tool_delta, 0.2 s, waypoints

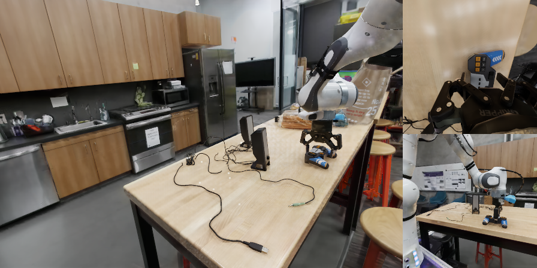R 478 381 784, 0 100 -1, 71 -1 -71, 88. Camera 399, -2 30 95, 100 8 0

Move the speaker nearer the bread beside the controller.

R499501498500500500500
